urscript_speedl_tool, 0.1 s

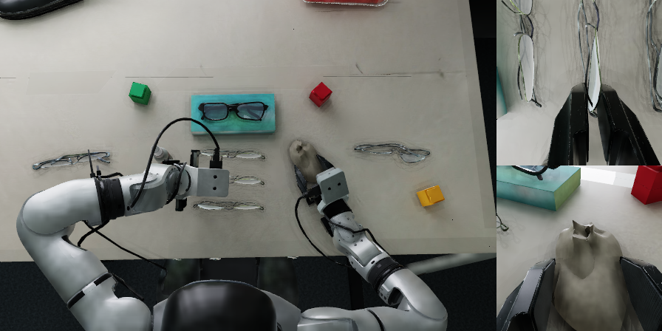R 135 843 160, -41 33 85, 90 0 43, 48. L -78 827 127, 35 92 18, -5 21 -98, 7. Camera 861, 1 98 18, 100 -1 0

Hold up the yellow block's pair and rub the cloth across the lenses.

speedl(in_tool([-0.001, 0.001, 0.004, 0.00, 0.00, 0.00]), a=5) # right
rq_move(123) # right
speedl(in_tool([-0.013, -0.002, 0.022, 0.00, 0.00, 0.00]), a=5) # left
rq_move(255) # left
